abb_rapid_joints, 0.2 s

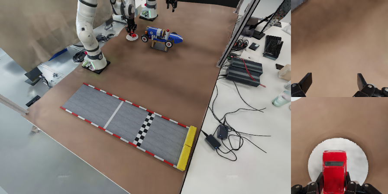R joints 47 27 37 -128 -29 145 -55, 29 3 54, 0 -3 -100, 32 95 -2, 44. L joints 10 -32 -42 -154 -27 127 109, 323 335 222, 0 0 -100, -87 49 0, 87. Camera 846 -1128 869, -28 48 -83, 87 49 -2
T_ROB_R: MoveAbsJ [47.4,26.9,37.0,-128.1,-29.0,145.0,-54.6], vmax, fine, tool0;
T_ROB_R: g_MoveTo 44.4;
T_ROB_L: MoveAbsJ [9.7,-32.5,-42.1,-154.4,-26.7,126.6,108.9], vmax, fine, tool0;
T_ROB_L: g_MoveTo 87.2;

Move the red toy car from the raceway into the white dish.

T_ROB_R: MoveAbsJ [48.9,28.2,35.4,-128.0,-31.5,147.7,-52.6], vmax, fine, tool0;
T_ROB_R: g_MoveTo 4.4;
T_ROB_L: g_MoveTo 87.6;
